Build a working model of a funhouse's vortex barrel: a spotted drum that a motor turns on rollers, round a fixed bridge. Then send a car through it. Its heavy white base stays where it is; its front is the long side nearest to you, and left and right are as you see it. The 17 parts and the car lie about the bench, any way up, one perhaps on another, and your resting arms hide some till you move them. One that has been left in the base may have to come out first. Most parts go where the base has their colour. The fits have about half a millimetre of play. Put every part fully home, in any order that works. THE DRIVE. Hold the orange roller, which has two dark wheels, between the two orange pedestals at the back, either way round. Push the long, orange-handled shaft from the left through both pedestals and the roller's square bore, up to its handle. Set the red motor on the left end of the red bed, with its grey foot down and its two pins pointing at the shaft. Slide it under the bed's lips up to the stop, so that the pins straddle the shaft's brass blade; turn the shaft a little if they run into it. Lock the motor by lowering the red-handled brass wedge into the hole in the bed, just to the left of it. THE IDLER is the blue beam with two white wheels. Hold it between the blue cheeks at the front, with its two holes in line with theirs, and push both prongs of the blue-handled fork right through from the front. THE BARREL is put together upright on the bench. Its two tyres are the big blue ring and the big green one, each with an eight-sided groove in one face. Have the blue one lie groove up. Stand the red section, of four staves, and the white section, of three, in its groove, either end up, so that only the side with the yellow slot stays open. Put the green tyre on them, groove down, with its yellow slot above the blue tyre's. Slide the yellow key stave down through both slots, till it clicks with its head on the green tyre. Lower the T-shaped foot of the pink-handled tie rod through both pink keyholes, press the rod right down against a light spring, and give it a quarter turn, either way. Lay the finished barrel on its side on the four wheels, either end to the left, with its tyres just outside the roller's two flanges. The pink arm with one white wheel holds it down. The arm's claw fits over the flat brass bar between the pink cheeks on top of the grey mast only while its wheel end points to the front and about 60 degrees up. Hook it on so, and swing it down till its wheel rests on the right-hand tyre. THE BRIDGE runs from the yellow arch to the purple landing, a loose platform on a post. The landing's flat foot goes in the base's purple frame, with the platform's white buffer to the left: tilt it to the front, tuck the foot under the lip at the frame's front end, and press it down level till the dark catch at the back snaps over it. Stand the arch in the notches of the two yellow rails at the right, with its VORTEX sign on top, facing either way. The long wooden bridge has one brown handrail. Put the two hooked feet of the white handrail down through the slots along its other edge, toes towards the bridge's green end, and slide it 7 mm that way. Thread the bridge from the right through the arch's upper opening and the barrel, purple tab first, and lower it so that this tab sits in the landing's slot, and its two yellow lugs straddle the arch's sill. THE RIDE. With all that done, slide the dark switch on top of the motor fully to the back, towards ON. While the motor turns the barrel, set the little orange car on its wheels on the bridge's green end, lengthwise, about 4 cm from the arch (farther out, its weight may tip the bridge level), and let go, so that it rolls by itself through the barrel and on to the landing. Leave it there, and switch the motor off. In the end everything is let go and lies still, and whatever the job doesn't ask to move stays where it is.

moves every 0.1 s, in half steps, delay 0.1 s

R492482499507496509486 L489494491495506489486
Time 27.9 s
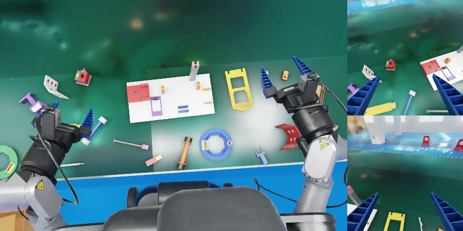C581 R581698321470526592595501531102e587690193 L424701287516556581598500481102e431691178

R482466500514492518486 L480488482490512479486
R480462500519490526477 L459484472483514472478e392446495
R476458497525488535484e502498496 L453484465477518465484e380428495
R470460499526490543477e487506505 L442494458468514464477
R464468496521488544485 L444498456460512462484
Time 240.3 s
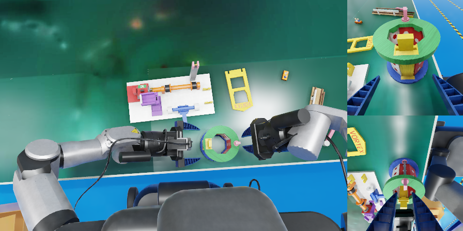C581 R558723261474597496508498400028e626618235 L524749261587549502502500400101e417670243

L518494498
L538488498
L557486498
L561492498
L557498498
L552502499
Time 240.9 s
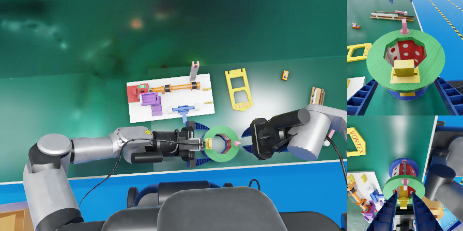C581 R558723261474597496508498400028e626618235 L535747260587549502502501400101e424672246

L538508502
L528510501
L516510502
L510508499
L504506500
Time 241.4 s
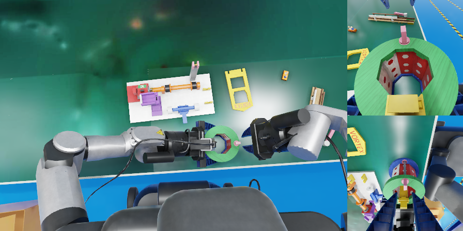C581 R558723261474597496508498400028e626618235 L543749261587549502502501400101e431674248

hold
L500500498498500500460
L500498498498500500460
L502498500500500500460
L500500500500500500460
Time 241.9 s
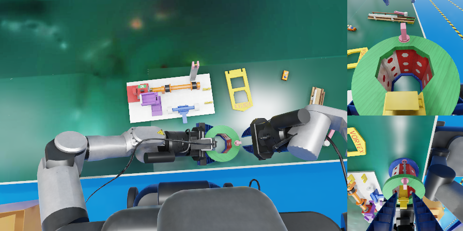C581 R558723261474597496508498400028e626617235 L543750260587550502502500400089e431674248

L500500500500500500460
hold
R524502484505490492508 L500484500498498500490
R548504469510480485508 L500470502
R576512450512470477513 L495450510492490499490
R596518444513464473509 L490438517484480496490
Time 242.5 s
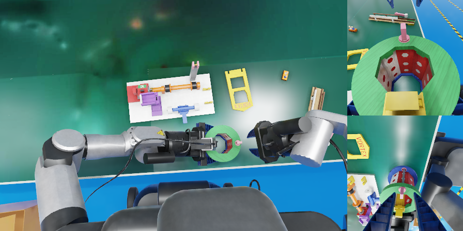C581 R566724259482598501519504402038e627615232 L543746261587550503504498400089e430672249

R612526445513464473513 L482432522477470494490
R619534456513464471509 L479432532469462493490
R624540469511468473505 L474440535465458490490
R622542483510470477500 L474446535463456490490
R631544500510474477500 L472456535461454488490
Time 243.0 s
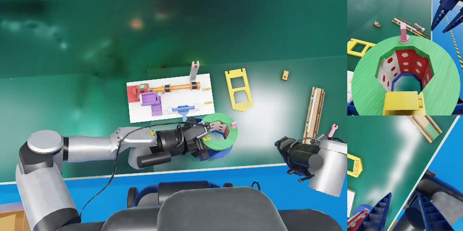C581 R599732253507598517556510418052e629609221 L536730269585549520538468414089e419668246

R630544506508476477500 L474456535463454486490
R629544518508476479500 L470464535461454486490
R622546523508476481500 L472464535463454484490
R618550528508478483500 L472470537463454484490
R616552528508480485500 L472472535462454482490e489514473
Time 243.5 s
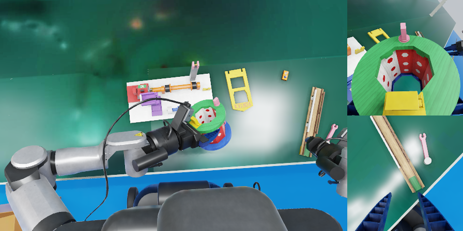C581 R632742261520593530575506434052e630613220 L529721278579549538562437453089e412671237

R609550532508480485500 L470476537464454482490e493514473
R604552529506482485500 L472478537468456483490
R580546524503486488500 L474482535466454480490
R561540516503488492500e505554492 L474484534466454478490
R528524505500494498500e503534488 L474488534466454476490
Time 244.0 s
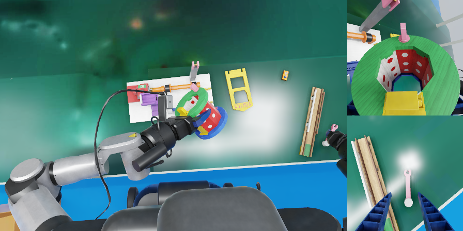C581 R655752269525588540584500446052e631623223 L522718286568552552561420500089e412677230

R507514489 L474492535466454476490
R493508493 L474496535468454477490
R492508495 L472500535468454477490
R492508495 L472506537470454475490
R492508495 L472510539470452475490
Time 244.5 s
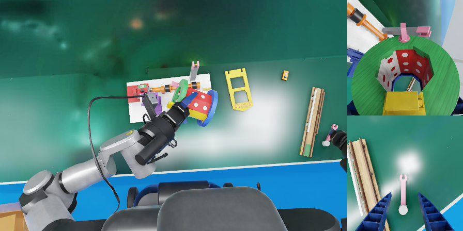C581 R658753270526588540585499447052e631626222 L514719296553557562529418550089e419686222

R490508495 L472522535472454477490
R490508495 L474526534476458477490
R492506495 L477538526482468484490
R494506495 L484544520487476489490
R494506495 L491540511493486493490
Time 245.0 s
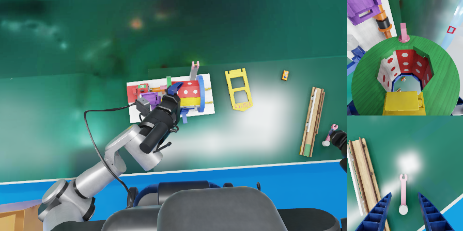C581 R658753270526588540585499447052e631626222 L508728303541563566495429570089e428692216

R492506497 L498532504498494496490
R494504497 L500516502
R494504497 L500504500
R494504497 L502496502
R494504497 L502496502
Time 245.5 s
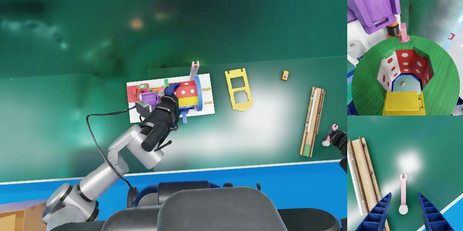C581 R658754269526588540585499447052e631626222 L507732304540563567492430571089e430693214

R494504497 L502496502
R494504497 L502496502
R494504497 L502496502
R494504497
R496504498
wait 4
L500502502
L500506502
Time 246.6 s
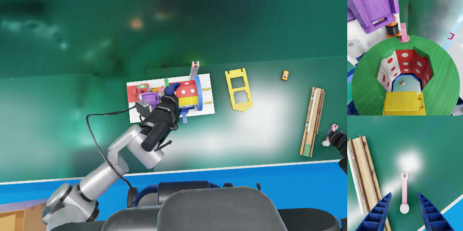C581 R657754269525588540585500447052e631626222 L507732304541562567492430571089e430693214

L500510504
L500510504
L500508504
L500508504
L500510504
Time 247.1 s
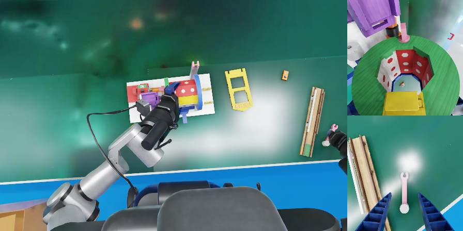C581 R657754269525588540585500447052e631627222 L507734305541562567492430571089e430693214

L500508504
L500508504
L502508504
L500508502
L500510500
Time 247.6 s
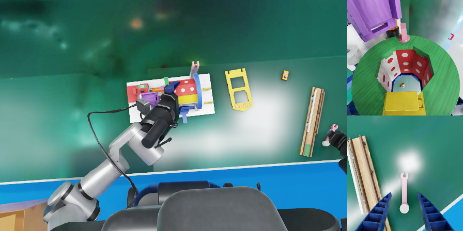C581 R657754269525588540585500447052e631627222 L507735306541562567492430571089e430693215

L500512500
L500510500
L500510498
L500510498
L500510496
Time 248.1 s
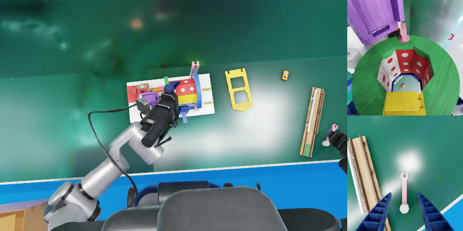C581 R657754269525588540585500447052e631627222 L507737307541562567491430570089e431693215

L500512496
L500514496
L500512496
L500510496
L500510496
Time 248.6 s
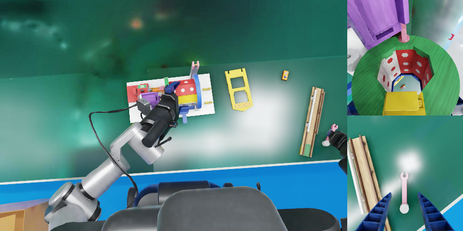C581 R657754269525588540585500447052e631627222 L507739307541562567491429570089e431694214

L500510496
L500500500500500500490
hold
hold
hold
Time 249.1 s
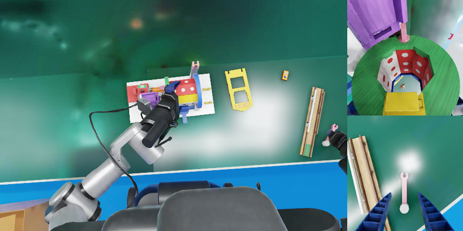C581 R657754269525588540585500447052e631627222 L507738307541561568491429570089e431694214

L500504498500500500515
L500502498500500500515
L500502498500500500512
hold
L493496489
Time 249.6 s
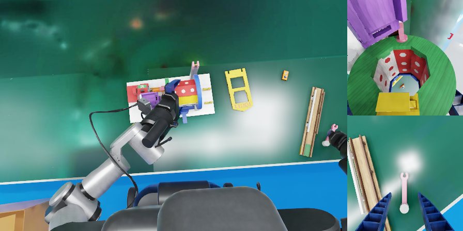C581 R657754269525588540585500447052e631627222 L508738307541561568491429570101e430693213

L486488480
L474476465
L467466454
L467464452
L469466454
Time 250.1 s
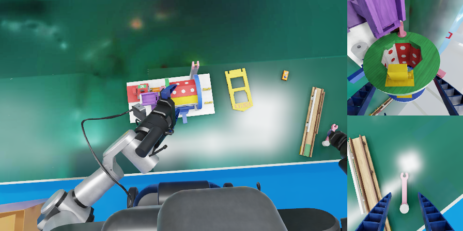C581 R657754269525588540585500447052e631627222 L504731300542561568491429569102e426692209

L479484474
L491500491
L494506497
L496506498
L496506498
L494506497
L496506498
L496506498
L496506498
L496506498
L496506498
L496504498
L498502500
L498502500
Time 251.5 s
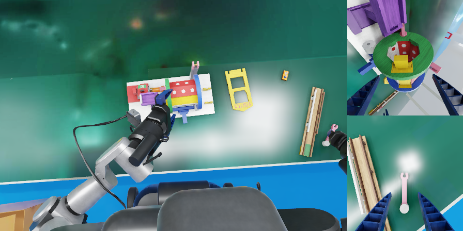C581 R657754269525588540585500447052e631627222 L501728295541561568491429570102e422691205

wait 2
R503514506500500500493
R507528513500500500493
R506538517500500500488
R508538519502500500492
R506532517
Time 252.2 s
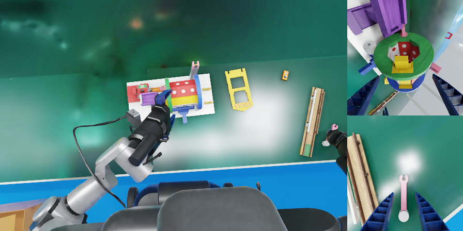C581 R658761272525588540585500447039e630633223 L500728295541561568491429570102e422691205

R509528513
R505520509
R503512506
R502504504500500500483
R500500502500500500483
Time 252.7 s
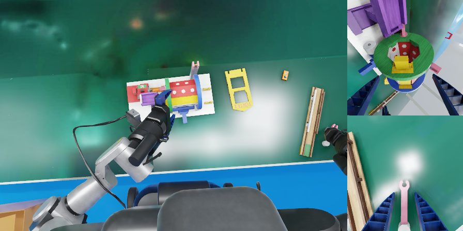C581 R660765273525588540585500447031e629639224 L500728295541561568491429570102e422691205

R500500502500500500469
R500500504500500500477
R500498504500500500489
R498498504500500500490
R498500504500500500490
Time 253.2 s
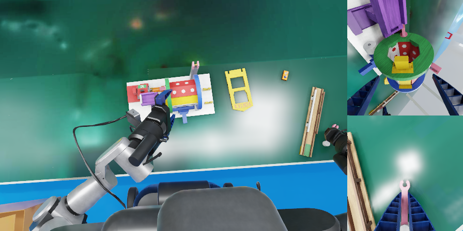C581 R660766273526588539584500446011e629639225 L500728295541561568491429570102e422691205

hold
hold
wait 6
R496486502 L495496493505508509500
R494472501502500502490 L487492487508516517500
R479452510503504510490 L484484480516524524500
